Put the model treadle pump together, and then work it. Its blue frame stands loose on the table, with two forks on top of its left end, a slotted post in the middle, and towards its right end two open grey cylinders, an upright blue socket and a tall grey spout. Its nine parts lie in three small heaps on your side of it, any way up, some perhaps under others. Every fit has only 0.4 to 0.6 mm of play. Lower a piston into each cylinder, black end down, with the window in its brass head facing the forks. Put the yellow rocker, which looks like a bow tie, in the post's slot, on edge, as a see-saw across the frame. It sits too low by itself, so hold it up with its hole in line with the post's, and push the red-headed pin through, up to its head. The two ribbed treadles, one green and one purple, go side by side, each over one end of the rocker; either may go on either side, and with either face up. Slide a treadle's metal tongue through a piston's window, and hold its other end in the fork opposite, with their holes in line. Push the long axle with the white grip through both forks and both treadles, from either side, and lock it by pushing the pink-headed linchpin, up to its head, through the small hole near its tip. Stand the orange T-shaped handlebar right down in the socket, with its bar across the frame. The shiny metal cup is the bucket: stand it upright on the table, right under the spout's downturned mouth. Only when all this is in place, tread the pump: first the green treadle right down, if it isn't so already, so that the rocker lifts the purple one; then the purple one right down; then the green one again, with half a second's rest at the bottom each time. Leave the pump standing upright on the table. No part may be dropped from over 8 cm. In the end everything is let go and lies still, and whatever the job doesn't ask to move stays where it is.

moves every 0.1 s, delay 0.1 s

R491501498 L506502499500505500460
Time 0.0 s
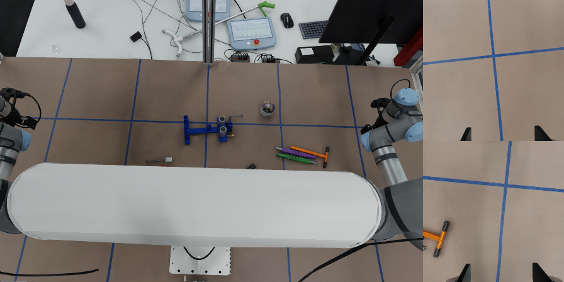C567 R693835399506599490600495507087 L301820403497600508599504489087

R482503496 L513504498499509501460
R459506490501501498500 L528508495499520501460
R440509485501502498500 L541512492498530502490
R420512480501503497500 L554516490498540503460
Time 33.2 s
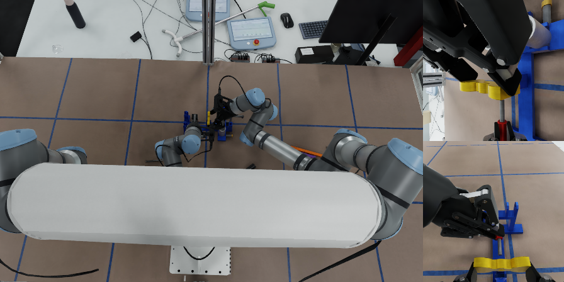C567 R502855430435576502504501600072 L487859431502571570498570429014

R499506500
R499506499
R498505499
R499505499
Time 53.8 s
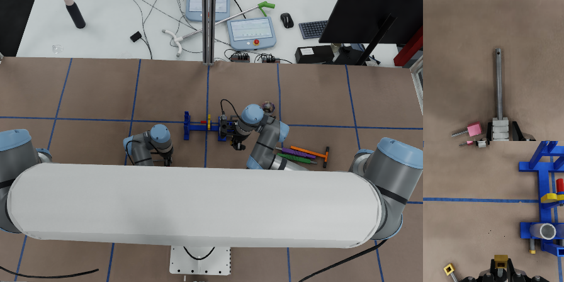C567 R531846398480598503501497600020 L454877386501600501493500600032

R481467568499501541490
R482473568499500541490
R481479568499500542490
R482489563499500539490
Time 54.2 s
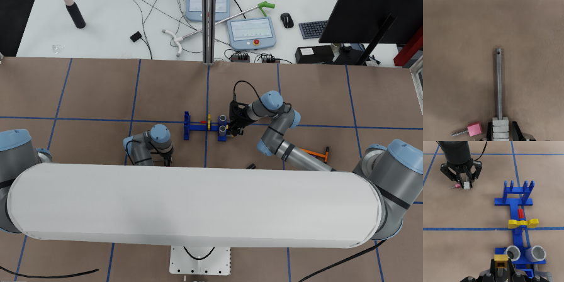C567 R526839415448585504503498600020 L454877386501600501493500600032

R484497559498500537490
R487503550498500532490
R489507543498500528490
R492506532499499521490
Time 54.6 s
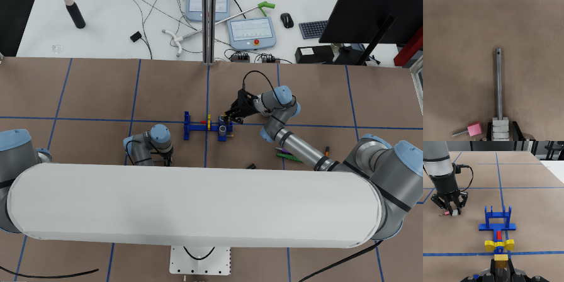C567 R522838429425566504504499600020 L454877386501600501493500600032

R495505524499499515490
R497502515500500510490
R498500509500500506490
R499499506
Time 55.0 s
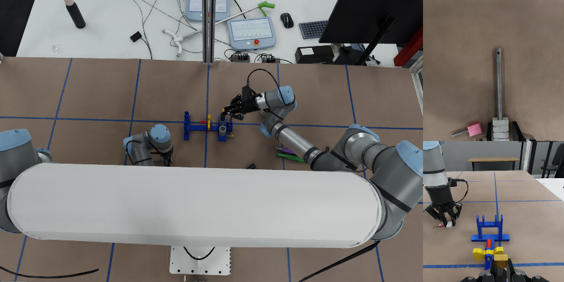C567 R521840435416554503504500600020 L454877386501600501493500600032

R499499504
R499498503
R499498502
R499498502
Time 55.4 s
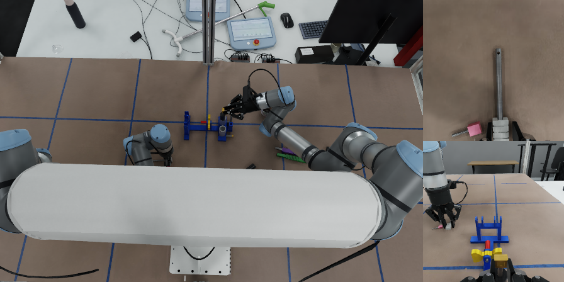C567 R521840436415553503504500600020 L454877386501600501493500600032

R499499501
hold
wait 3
R502501500501500499490
R504502500
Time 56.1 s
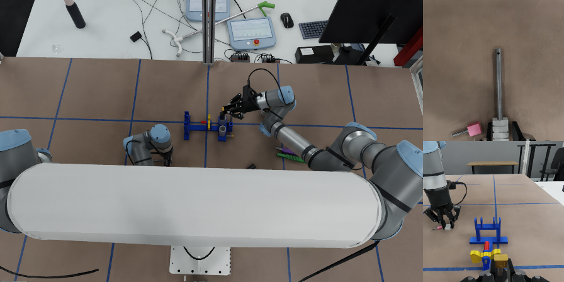C567 R520840437415552503504500600020 L454877386501600501493500600032

R504502499
R505504499
R504504499
R503504499
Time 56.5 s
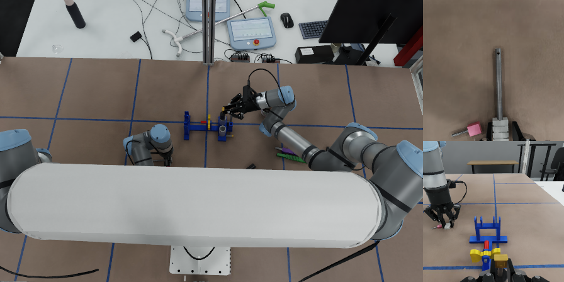C567 R521840437415553504504499600020 L454877386501600501493500600032

R502504499
R502504499
R502505499
R502505499
R501505499
R500505499
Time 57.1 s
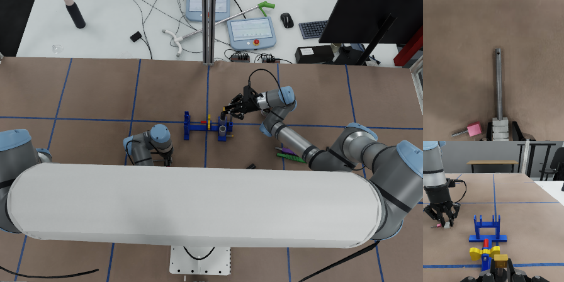C567 R522841437415553504504499600020 L454877386501600501493500600032

R499504498
R499504498
R499504498
R500504498
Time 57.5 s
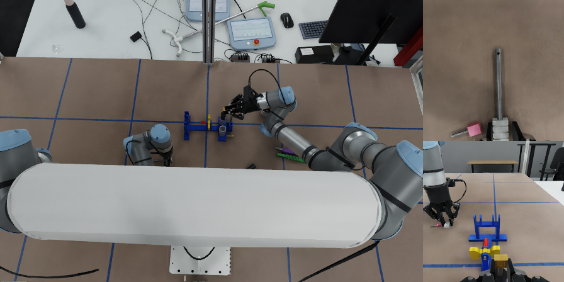C567 R522841437415553504504499600020 L454877386501600501493500600032

R500504498
R500504498
R500504498
R500503498
R500503499
R500503499
R500503499
R500503499
R500500498
R500497498500500500490
R499497498
R499496498
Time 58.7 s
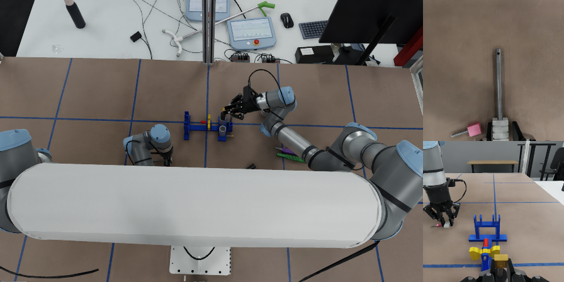C567 R521841437415553504504499600020 L454877386501600501493500600032

R500499499
hold
R501502499
R501503499
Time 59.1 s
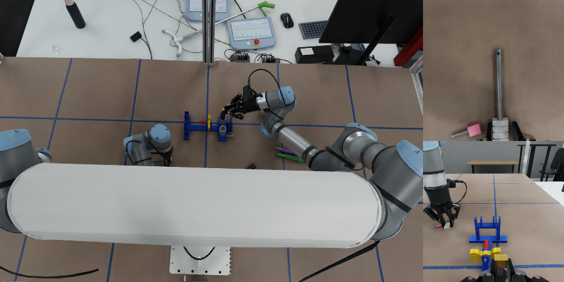C567 R521840437415553504504499600020 L454877386501600501493500600032

R501503499
R501504499
R501504499
R501505499
R500504499
R500504499
R499504498
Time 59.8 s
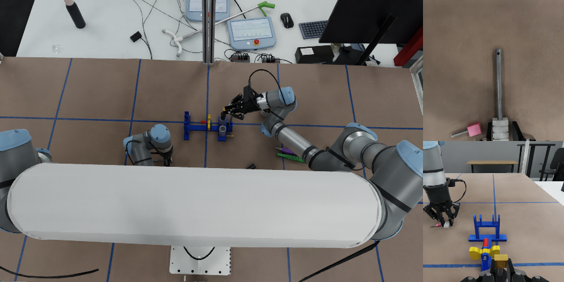C567 R522841437415553504504499600020 L454877386501600501493500600032

R499504498
R499504498
R499504498
R499504499
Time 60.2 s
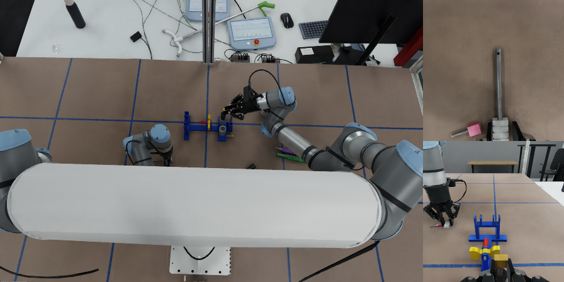C567 R522841437415553504504499600020 L454877386501600501493500600032

R499504499
R499503499
R499503499
R499503498
R499503498
R499503498
R499503498
R500503498
R501504497
R501504497
R501504497
R501504497
R500503498
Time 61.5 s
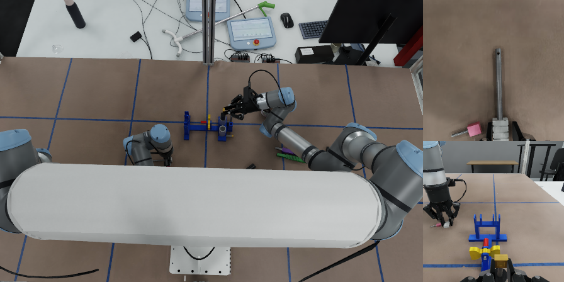C567 R521841437415553504504499600020 L454877386501600501493500600032

R500502498
R500502498
R500502498
hold
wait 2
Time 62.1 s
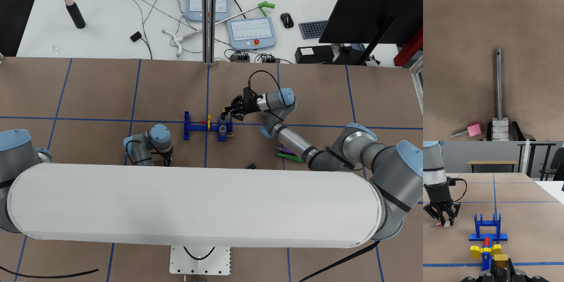C567 R522842436415553504504499600020 L454877386501600501493500600032

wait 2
R500501500
R500503500
R500505500
R500507501
R499508501
R498508501
R498509501
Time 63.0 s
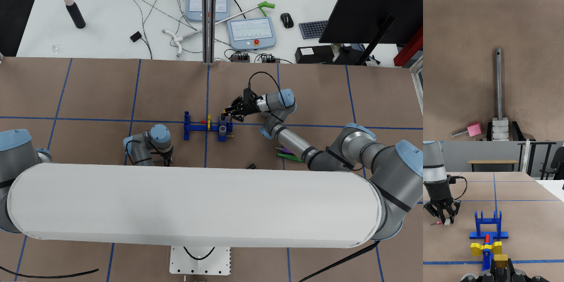C567 R522844436415553504504499600020 L454877386501600501493500600032

R498509501
R499510501
R499511501
R499512501
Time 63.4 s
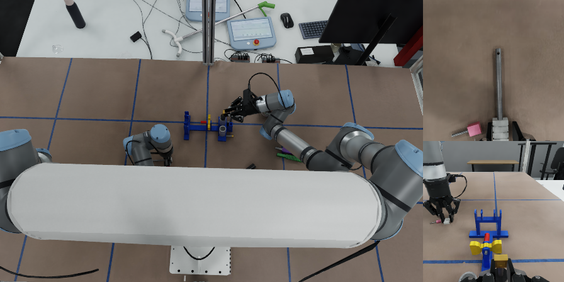C567 R522846436415553504504499600020 L454877386501600501493500600032

R499512501
R499512500
R499512500
R499512500
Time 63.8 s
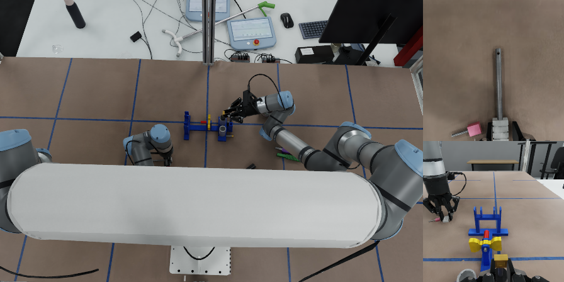C567 R522849436415553504504499600020 L454877386501600501493500600032

R500512500
R500512500
R499511500
R499510500
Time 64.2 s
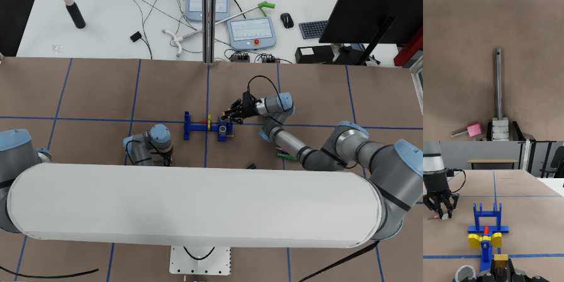C567 R522852436415553504504499600020 L454877386501600501493500600032

R499511500
R499511500
R499511500
R499510500
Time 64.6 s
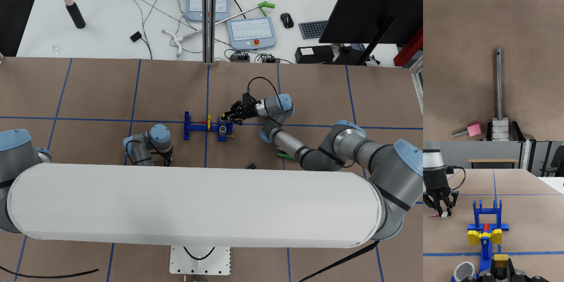C567 R522855436415553504504499600020 L454877386501600501493500600032

R499509500
R499506501
R499503501
hold
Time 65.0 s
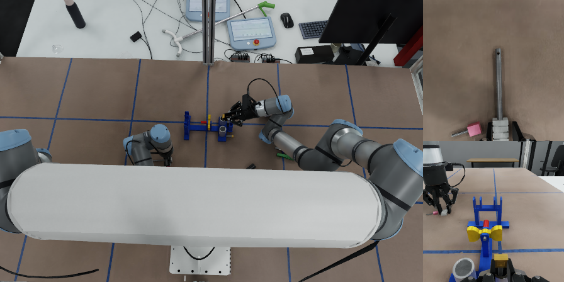C567 R522857436415553504504499600020 L454877386501600501493500600032

hold
R499499501
R499498501
R499498501
R499498501
R499498501
R499498501
R499498501
R499498501
R499498501501500500514 L500500500500499500468
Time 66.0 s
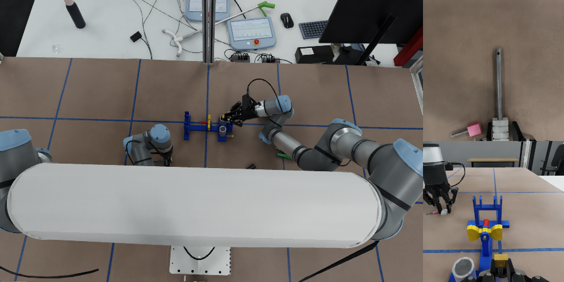C567 R522858436415553504504499600020 L454877386501600501493500600032

R499498501501500500509 L500500500500499500468
R499499501501500500509 L500500500500499500468
R500499501501500500509
R505492501 L500500500500500500477
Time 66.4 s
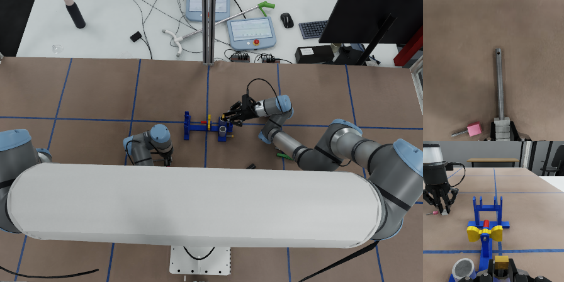C567 R521857436415553504503499600027 L454877386501600501492500600023

R510484501 L500500500500500500477
R515476499498501499507 L500491499500501500477
R520470498497502499507 L500483499
R519477486488509494507 L504477498500509495490
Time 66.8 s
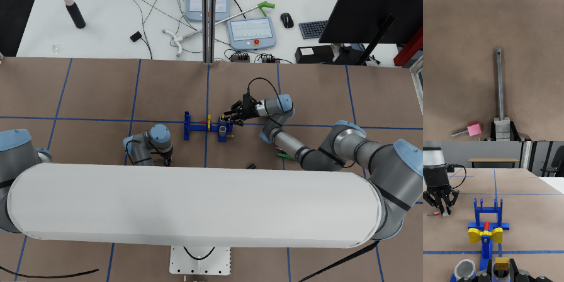C567 R523854436415553504504499600028 L454877386501600501492500600023

R518486475479516489507 L507474497501518490490
R517495463471524484500 L512473495503530483490
R516502453465530480500 L517473493505541477490
R515506446462535478500 L520473491509548473490
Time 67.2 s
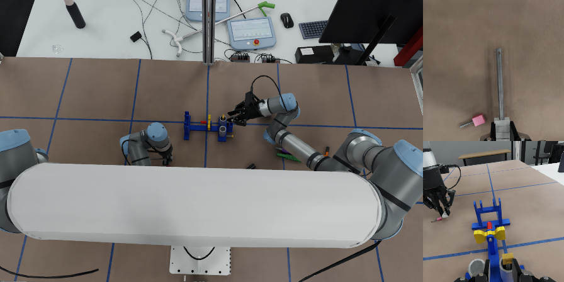C567 R527850431420560505515513598035 L456871385509600500505499600023

R515508443462539477500 L522473490512552471490
R515509441463543477500 L522473489516554469490
R515510441465545477500 L523474489520554469490
R515510441468547477500 L522476489524552469490
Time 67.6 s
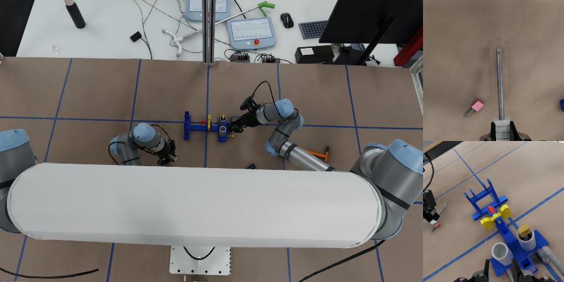C567 R529852418434575506548536580035 L462865383532595500544485589023

R516510441470549477500 L521478488527551468490
R516510441473550477500 L521479488531549468490
R516510441475552477500 L521480488534547468490
R516510441478553478500 L519481489534541470490
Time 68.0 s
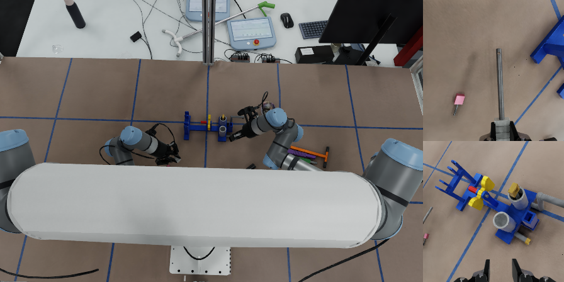C567 R532854404452588507581541543035 L468859380557582499568454558022

R516510442481554478500 L518483489534537473490
R516509442485556478500 L515486490530530477490
R516509442488556478500 L514487491527524480490
R516509442491557479500 L512489493521518484490
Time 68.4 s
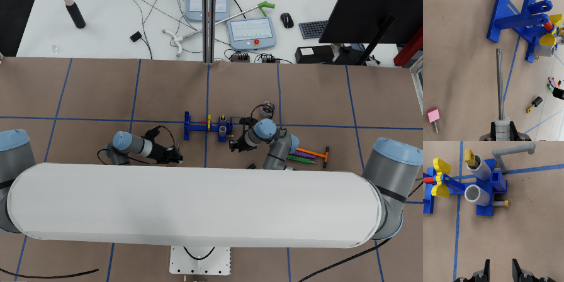C567 R535857390473596508596528496035 L471855378574567498566428520022

R516509442494557479500 L510492495516513488490
R514508446497554481500 L507494497510508492490
R512507450500551482500 L505496498506505495490
R510505457501543485500 L504498499503503498490
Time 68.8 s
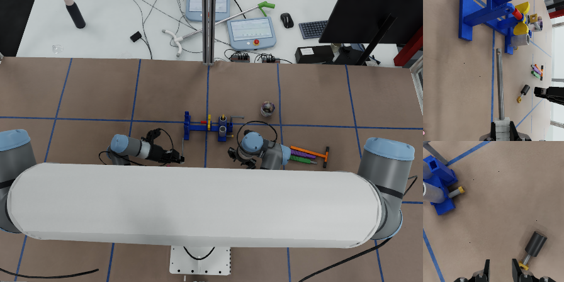C567 R539860376495599509586509450035 L473853376581559497559419501022

R508504463503537487500 L503499499
R505503472503528490500 L502499499
R504502480502521493500 L502499499
R502501487502513496500
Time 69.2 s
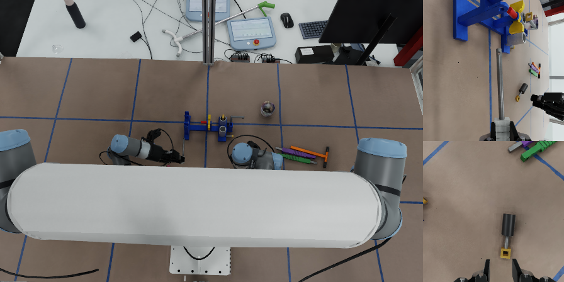C567 R541861367509599510566501425035 L474853376582558497558418498022

R500501493501508498500
R499500496501504499500
R499500499
hold
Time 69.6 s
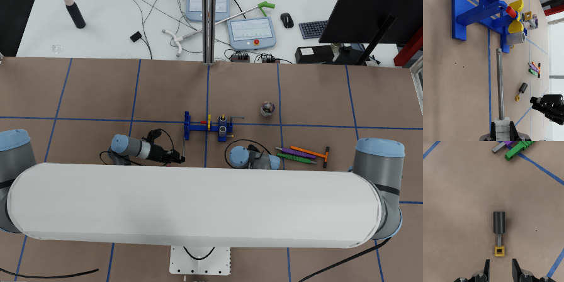C567 R542861364513599510560500420035 L474853376582558497558418498022

hold
hold
R499500500500494498500
R500501500499488497500
